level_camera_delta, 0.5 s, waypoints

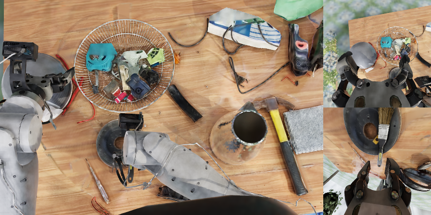R -92 976 120, -24 97 2, 97 24 3, 43. L -293 771 331, 1 58 81, 100 1 -3, 120. Camera 1056, 0 96 28, 100 0 0

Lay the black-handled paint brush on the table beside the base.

R496539474497507488489
